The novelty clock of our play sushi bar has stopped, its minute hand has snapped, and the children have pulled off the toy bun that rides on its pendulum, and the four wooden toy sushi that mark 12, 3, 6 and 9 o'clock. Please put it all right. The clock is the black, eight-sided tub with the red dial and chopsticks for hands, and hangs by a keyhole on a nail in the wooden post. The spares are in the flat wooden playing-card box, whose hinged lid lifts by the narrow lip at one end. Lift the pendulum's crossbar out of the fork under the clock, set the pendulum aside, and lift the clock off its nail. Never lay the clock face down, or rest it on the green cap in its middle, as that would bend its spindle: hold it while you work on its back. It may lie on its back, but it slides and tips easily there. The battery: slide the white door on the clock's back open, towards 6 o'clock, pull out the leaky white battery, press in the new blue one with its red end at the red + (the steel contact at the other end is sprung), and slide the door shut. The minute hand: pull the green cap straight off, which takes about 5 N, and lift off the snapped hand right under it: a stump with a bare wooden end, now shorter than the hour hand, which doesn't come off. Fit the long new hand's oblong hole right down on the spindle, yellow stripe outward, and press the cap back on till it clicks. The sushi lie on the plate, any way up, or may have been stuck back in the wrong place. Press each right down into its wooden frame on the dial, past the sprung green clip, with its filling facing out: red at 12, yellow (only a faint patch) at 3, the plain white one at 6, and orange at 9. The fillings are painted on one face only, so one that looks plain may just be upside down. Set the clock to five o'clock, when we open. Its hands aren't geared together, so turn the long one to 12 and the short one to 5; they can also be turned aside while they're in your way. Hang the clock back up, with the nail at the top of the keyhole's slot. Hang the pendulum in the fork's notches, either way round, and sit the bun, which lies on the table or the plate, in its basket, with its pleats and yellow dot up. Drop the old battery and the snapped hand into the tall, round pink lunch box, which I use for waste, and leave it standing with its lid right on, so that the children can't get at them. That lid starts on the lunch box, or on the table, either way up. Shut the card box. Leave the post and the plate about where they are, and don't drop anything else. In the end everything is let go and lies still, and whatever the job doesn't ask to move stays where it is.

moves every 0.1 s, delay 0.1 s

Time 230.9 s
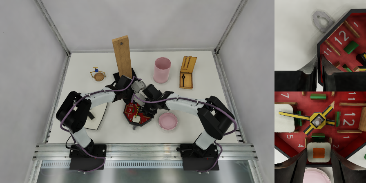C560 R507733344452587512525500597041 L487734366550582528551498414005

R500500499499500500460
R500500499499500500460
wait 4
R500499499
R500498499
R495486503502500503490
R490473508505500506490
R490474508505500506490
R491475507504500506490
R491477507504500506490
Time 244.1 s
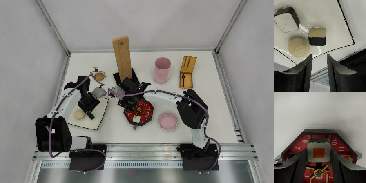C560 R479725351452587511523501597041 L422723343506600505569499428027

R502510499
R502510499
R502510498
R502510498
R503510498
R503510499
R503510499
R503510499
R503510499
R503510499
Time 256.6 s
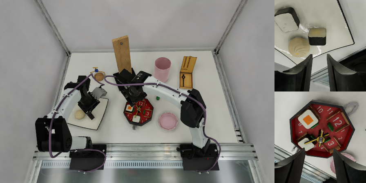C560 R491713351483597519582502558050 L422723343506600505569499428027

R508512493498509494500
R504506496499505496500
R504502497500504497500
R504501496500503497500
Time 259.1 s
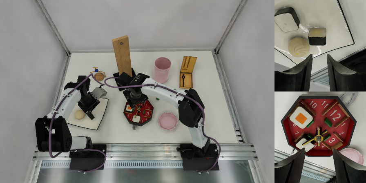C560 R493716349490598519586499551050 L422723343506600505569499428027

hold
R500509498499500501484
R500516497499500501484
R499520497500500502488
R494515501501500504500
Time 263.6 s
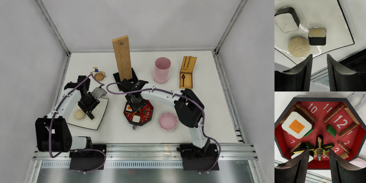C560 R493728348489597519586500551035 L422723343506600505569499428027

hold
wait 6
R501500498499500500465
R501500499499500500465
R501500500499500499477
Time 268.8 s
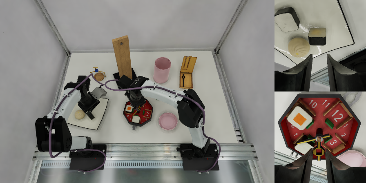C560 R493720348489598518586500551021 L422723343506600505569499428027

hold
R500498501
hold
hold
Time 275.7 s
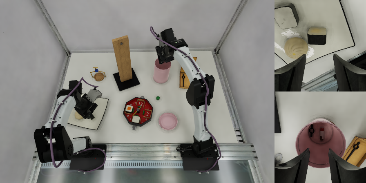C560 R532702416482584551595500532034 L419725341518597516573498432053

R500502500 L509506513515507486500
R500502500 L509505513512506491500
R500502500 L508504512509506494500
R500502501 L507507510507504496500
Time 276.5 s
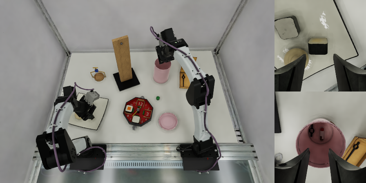C560 R532702416482584552595500532034 L421729343530591527571498429053

R500503500 L504501505503502497500
R500503500 L504502504503502497500
R500503500 L504502504503502497500
R500503500 L504502504503502497500
R500503500 L504501504503502497500
R500503500 L504501504503502498500
R500503500 L504501504503502498500
R500503500 L504501504502502498500
R500503500 L504501504502502498500
R500503500 L504501504502502498500
R500503500 L504506504502502498500
R500503500 L504510504502502498500
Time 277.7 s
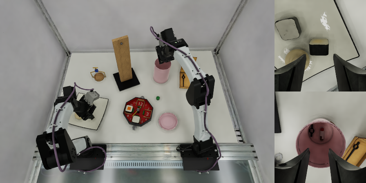C560 R532702416482584552595500532034 L421729343531591529571498429053

R500503500 L504510504502502498500
R500503500 L504511503502502497500
R500503500 L503510504502501498500
R500503500 L503511504502501498500
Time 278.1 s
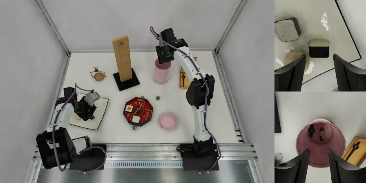C560 R532702416482584552595500532034 L421731343531591529570499429053

R500503500 L503512504
R500503500 L502512504
R500503500 L502512504
R500503500 L502509504
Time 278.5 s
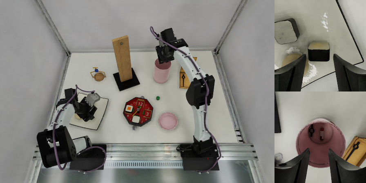C560 R532702416482584551595500532034 L421734343531591529570499429053

R500502500 L502506504
L502503504
L503502503
L503503502
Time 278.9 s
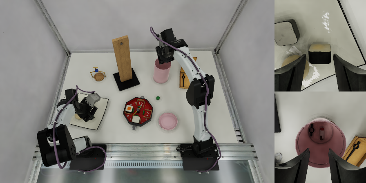C560 R532703416483584551595500532034 L421735344531590530570499429053

L503503502
L503503502
L503503501
L503503501
L503503501
L503502501
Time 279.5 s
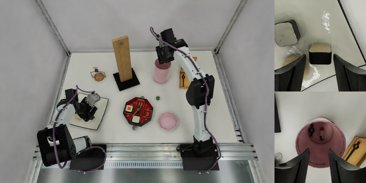C560 R532703416483584551595500532034 L421735344531590530570500429053

L503502501
L503502500
L503502500
L503502500
L503502500
L503502501
L502501501
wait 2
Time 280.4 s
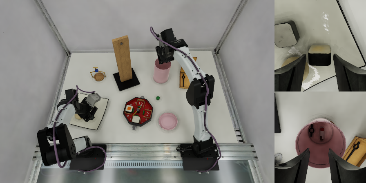C560 R532703416482584551595500532034 L421736344532590530570499429053

L501500501500501499460
L500500501500501499460
L500500501500500499460
L500500501500500500460
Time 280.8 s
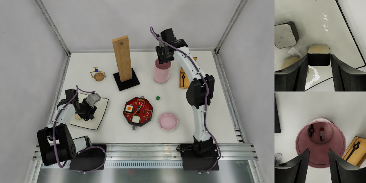C560 R532703416482584551595500532034 L421736344533590530570498429041

L500500501500500500460
L500500501500500500460
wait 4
R499497504500501500520 L498490508504500501490
R497493508500500500520 L496480515508500502490
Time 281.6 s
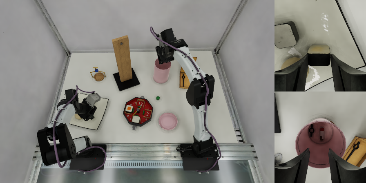C560 R532703416482584551595500532036 L421736344533590530570498429041

R498487507500500500515 L497480514508500502490
R499483502 L497480513507500502490
R503480491 L498483510506500501490
R505476486497500499500 L498485507504500501490
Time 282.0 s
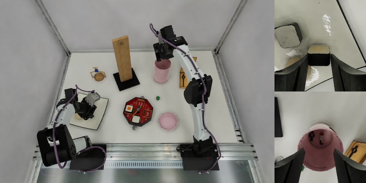C560 R531698419482582554595500532053 L421734346532589532570501429041

R498477475496500500500 L499486505503500501490
R491478466496499501500 L499486504
R481480449494497504500 L499478503
R473471435495495508500 L500469502502500500490
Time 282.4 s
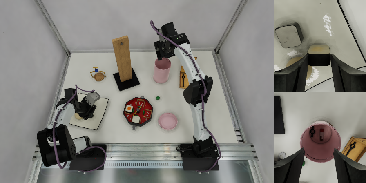C560 R531696414482585550595501533053 L421734346532589532570500429041

R465458426497494513500 L500459502
R462451428500493516500 L500454500
R463454431500494517500 L517452492502502497490
R464462433497494517500 L533452485503503493490
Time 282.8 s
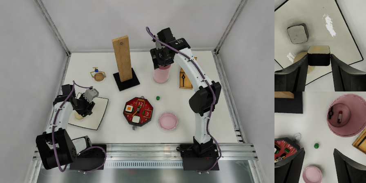C560 R522685392470584544591511540053 L421723348532588535570503429041

R464470432494493517500 L553452483510506486490
R464472431492492517500 L565453483517507479490
R465473428490491518500 L569454484522507474490
R465471427489490518500 L571459485523508472490
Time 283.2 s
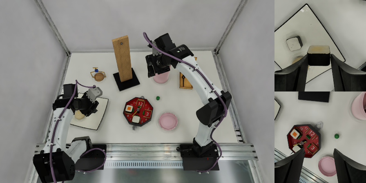C560 R513679375457582538586524546053 L434711344543579543564506423041

R464473425486489519500 L572462487523508471490
R463477424483487519500 L572460493524508471490
R460497433480486518500 L567457497524506471490
R456513443478486518500 L562455501524503472490
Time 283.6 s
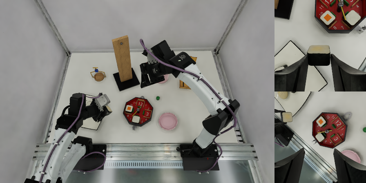C560 R502673355440577523574543552053 L456703337568555548553509416041

R459524461484490513500 L556452506524499474490
R462525474490494510500 L553450508524496474490
R472509487497497508500 L540461512519492479490
R481499494499499507500 L527472515513489483490
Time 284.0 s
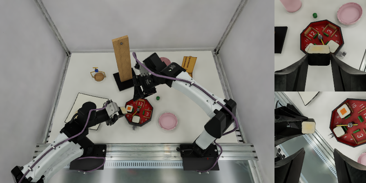C560 R492684342432574503565557550053 L478695331585529544541516410041

R489492499500500506500 L511479519508487487490
R493494498500500504500 L501480518506487490490
R496496496 L498479514505490491490
R497497495 L497480510505493492490
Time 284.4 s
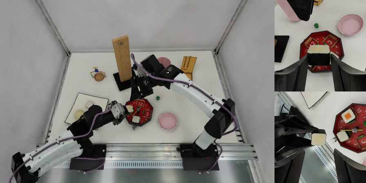C560 R489683343430571505563559551053 L481695334583525550547517414041

R498497495 L497482508504494493490
R498497495 L498484506504495493490
R498497495 L498485505504495494490
R498497494 L498485505504495494490
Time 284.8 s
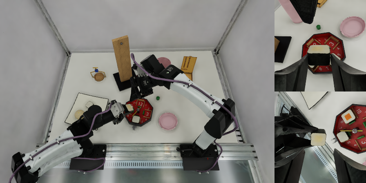C560 R489683344430571505563559551053 L481695334582523552549518414041

R498497495 L498485505503495494490
R498497495 L498486506503495494490
R498497495 L498485505503495494490
R498497495 L498485505503496494490
R498497495 L498485505503496494490
R498498495 L498485505503496494490
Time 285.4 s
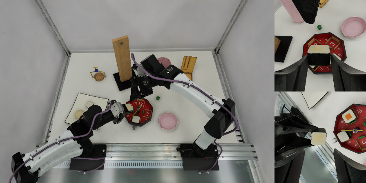C560 R489682343429571505563559550053 L481694335582523553549518415041

R499498496 L499485504503496494490
R500498498 L499486503503496494490
R501498499 L499485503503496494490
R501498499 L498486504503496494490
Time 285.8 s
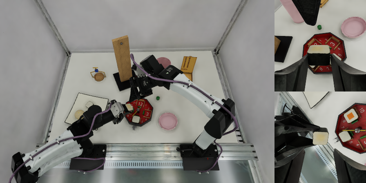C560 R489682342429570504562560550053 L481694335582523553550518415041

R501498499 L498486505503496494490
L498486505503496494490
L499485504503496494490
L499486503503497494490
L499485504503497494490
L498486504503496494490
L499486503503497494490
L499486503503497494490
L499486504503496494490
L499486503503497494490
L499486503503497494490
L498486504503496494490
L499486503503497494490
L499486503503497494490
L499486504503496494490
L499486503503497494490
L499486503503497494490
L498486504503496494490
L499486503503497494490
L499486503503497494490
L499486504503496494490
L499486503503497494490
L499486503503497494490
L499486504503496494490
L499486503503497494490
L499486504503496494490
L498486505503496494490
L499486504503496494490
L499486504503496494490
L499486503503497494490
L498486504503496494490
L498486504503496494490
L499486503503497494490
L499486504503496494490
L499486504503496494490
L499486504503496494490
L498486505503496494490
L498486505503496494490
L498486504503496494490
L499486503503497494490
L499486503503497494490
L499487504503496494490
L499486503503497494490
L499487504503496494490
L498487504503496494490
L499486503503497494490
L498486504503496494490
L499486504503496494490
L499486503503497494490
L499486504503496494490
L498486505503496494490
L499486504503496494490
L498486504503496494490
L499486504503497494490
L498486504503496494490
L499486504503496494490
L499486503503497494490
L499486504503496494490
L498486504503496494490
L499486504503496494490
L498486505503496494490
L498486504503496494490
L498486504503496494490
L499486503503497494490
L499486504503496494490
L499486504503496494490
L499486504503497494490
L498486505503496494490
L498486504503496494490
L499486503503497494490
L499486503503497494490
L499486504503496494490
L499486503503497494490
L499486504503497494490
L498486504503496494490
L499486503503497494490
R497509496499502502500 L499486503503497494490
R495516493498502503500 L499486504503496494490
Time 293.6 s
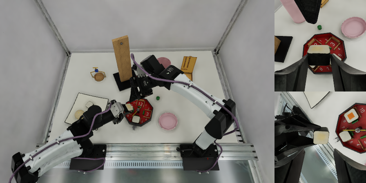C560 R489682342429570504562560550053 L481694335582523553550518415041

R494515493498503503500 L499486503503497494490
R491506494500502505500 L499486504503497494490
R489496498503502508500 L499486504503496494490
R490496498504502508500 L499486503503497494490
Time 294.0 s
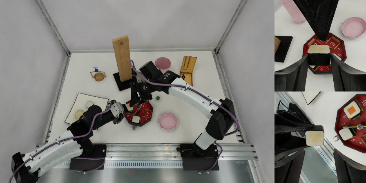C560 R488690339430571501564562546053 L481694335582523553550518415041

R491497498503502507500 L499486503503497494490
R492494499503502506500 L498486505503496494490
R492493500503502505500 L499486503503497494490
R492494500504501504500 L499486503503497494490
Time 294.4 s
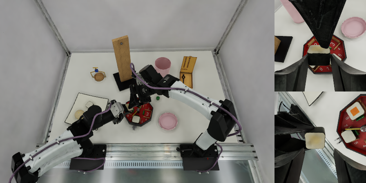C560 R487693338428569502563564544053 L481694335582523553550518415041

R491495500504501504500 L499486503503497494490
R492497500504501503500 L499486503503497494490
R494496502504501503500 L499487503503497494490
R496495503504502503500 L499488503503497495490
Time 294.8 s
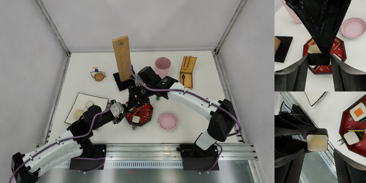C560 R485693336427568501561565545053 L481694335582522553550518415041

R497494504504502502500 L499491503502497496490
R498495504503502502500 L499494503501497498490
R499494504503502501500 L499495504501497498490
R499494504504502501500 L499495503501497498490
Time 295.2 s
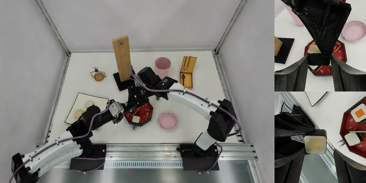C560 R484693336426568501561565545053 L481692335582519554552517416041

R499494504504502502500 L499495503501498498490
R499494504504502502500 L500495503501498498490
R499494504504502501500 L499495503
R499494504504502501500 L500495502
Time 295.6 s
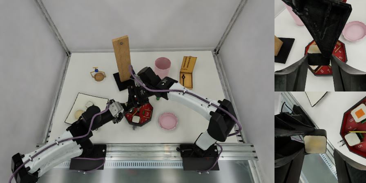C560 R484693336426567501561566545053 L481692335582519555552517416041

R499494504503501501500 L500495502
R499494504503501501500 L500495502
R499494504504502501500 L500495502
R499494504503502501500 L499495503
R499494504503502501500 L500495502
R499494504504501501500 L500495502
R499494504504501501500 L500495502
R499494504504502501500 L499495503
R499494504503502501500 L499495503
R499494504503502501500 L500495502
R499494504504502501500 L500496501
R499494504504501501500 L500495501
R499494504503502501500 L499496503
R499494504503502501500 L499495503
R499494504503502501500 L500495503
R499494504504501501500 L500495502
R499494504504501501500 L500495501
R499494504504501501500 L500496502
R499494504503502501500 L500496502
R499494504503502501500 L499496503
R499494504503501501500 L499495503
R499494503503501502500 L500495502
R499494503503501502500 L500495501
R499494503503501502500 L500495502
R499494503503501501500 L500495502
R500494503503501501500 L500496502
R500495503503501501500 L500495502
R500495503503501501500 L499496503
R499494503503501501500 L499495503
R499495503502501501500 L500495502
R499494503502501501500 L500496501
R500494503503501501500 L500496501
R500494503503501501500 L500496502
R500495503503501501500 L499496502
R499494503502501501500 L499496503
R497493503503501501500 L499495503
R494491504504502501500 L500496502
R494492504504502501500 L500496501
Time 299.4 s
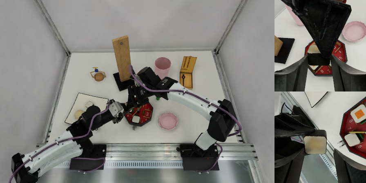C560 R484693337426568502561565545053 L481692335582519555552517416041

R495491504504501501500 L500496502
R496490506503501502500 L499496503
R496490506503501502500 L499496502
R496490505503501502500 L500496502
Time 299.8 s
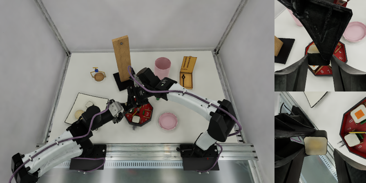C560 R484693336427568503562564546053 L481692335582519555552517416041

R496491505503501502500 L500496501
R496491505502501502500 L499496502
R496491505502501502500 L499496502
R496491505502501502500 L499496502
R496491505502501502500 L500496502
R496491505502501502500 L500496502
R497493505 L499496502
R498497503 L499496502
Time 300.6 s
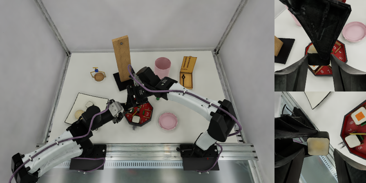C560 R483691337426567505561564547053 L481692335582519555552517416041

L499496502
L499496502
L499496502
L499496502
L499496502
R498503501 L499497502
R497504500 L499496502
R497504500 L499496502
R497505499 L499497502
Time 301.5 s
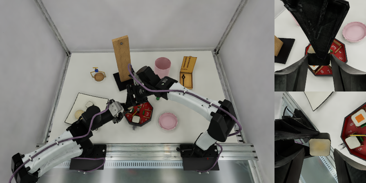C560 R482691338425566506561564547053 L481692335582519555552517417041

R498505499 L499497502
R499505499 L499497502
R499506499 L499497502
R499506499 L500497502
R500506499 L500497502
R500506499 L499497502
R500506499 L499497502
R500506499 L499498502
R500506499 L500498501
R500506499 L500498502
R500506499 L499498502
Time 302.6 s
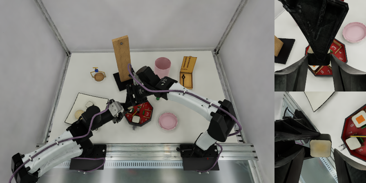C560 R482691338425566506561564547053 L481692336581518555552517417041

R500505499 L499498502
R501504498 L499498501
R501503498 L500498501
R501503498 L500498501
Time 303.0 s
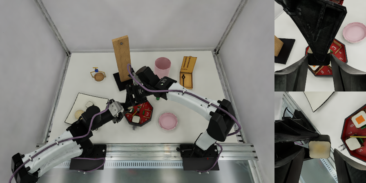C560 R482691338425566506561564547053 L481691336581518555552517417041

R501503498 L499498502
R501503498 L499498501
R501503498 L499498502
R501503498 L500498501
R501503498 L499498501
R501502499 L500498501
L499498502
L499498502
R499502500 L499498502
R497504499501500499500 L500498501
R496505499 L500498501
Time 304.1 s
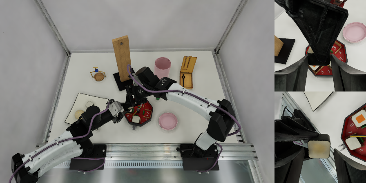C560 R481692338426567505561564547053 L481691336581518555553517417041

R495507498 L500498501
R497505500 L499498502
R499503501 L499498501
R500501502 L499498501
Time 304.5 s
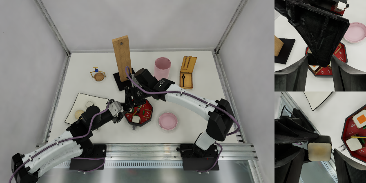C560 R480694337426567505561563548053 L481691336581518555553517417041

L500498501
L499498501
L499498501
L499498501
L499498502
L499498502
L499498501
hold
L500498501
L499498501
R500500500500500500460 L499498501
R500500500500500500460 L500498501
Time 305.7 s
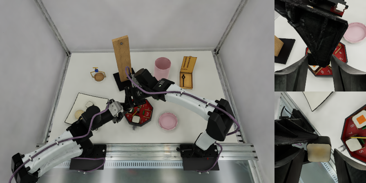C560 R480694337426567506561563547044 L481691336581518555553517417041

R500500501500500500460 L499498501
R500499500500500500460 L499498501
R500499500500500500460 L499498501
R500499500500500500460 L499498501
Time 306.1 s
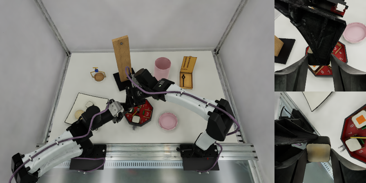C560 R480694337426567506562563547041 L481691336581518555553517417041

L499498501
L500498501
hold
L500498501
hold
hold
hold
L500498501
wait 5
L500498500501500500515
L500498500501500500515
L500498500501500500515
hold
hold
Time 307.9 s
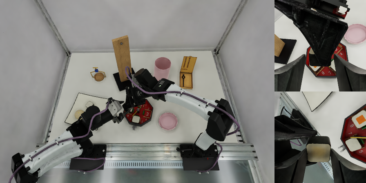C560 R480694337426568506562563547041 L480691336581517557554517418055

L500502499
L500502499
hold
hold
L500502499
hold
hold
hold
L500502500
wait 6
L499502499499500500523
L499501499499500500523
L499501498499500501517
